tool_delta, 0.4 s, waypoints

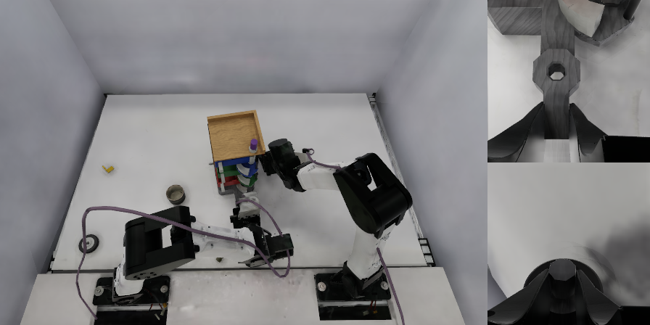R 74 810 530, -15 64 75, 13 77 -63, 17. L 4 802 321, -19 32 93, 98 0 20, 16. Camera 852, 1 85 53, 100 -1 0

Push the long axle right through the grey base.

R483499498501500500483 L495498502501495499484
